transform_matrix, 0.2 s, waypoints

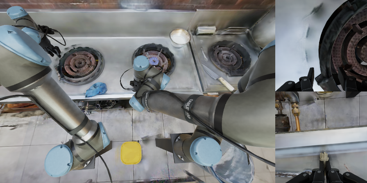R 400 -49 18, 0 0 -100, 8 100 0, 6. L 662 555 71, 0 0 -100, -22 -98 0, 50. Camera 73 3 768, 37 -5 -93, -5 -100 3
right matrix: -0.997 0.083 0.002 0.400 0.083 0.997 -0.003 -0.049 -0.002 -0.003 -1.000 0.018; gripper: 0.006
left matrix: 0.976 -0.218 -0.003 0.662 -0.218 -0.976 -0.004 0.555 -0.002 0.005 -1.000 0.071; gripper: 0.050

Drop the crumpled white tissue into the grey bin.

right matrix: -0.996 0.085 0.002 0.400 0.085 0.996 -0.003 -0.050 -0.002 -0.003 -1.000 0.050; gripper: 0.000
left matrix: 0.976 -0.218 -0.003 0.662 -0.218 -0.976 -0.004 0.554 -0.002 0.005 -1.000 0.071
